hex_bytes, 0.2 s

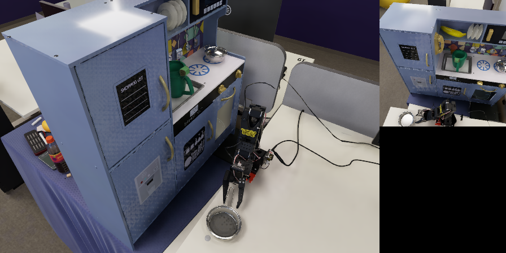R 121 719 442, -35 53 -77, -91 0 41, 31. Camera 751, 0 68 73, 100 0 0

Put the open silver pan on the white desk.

8EC7F6766801838802B86
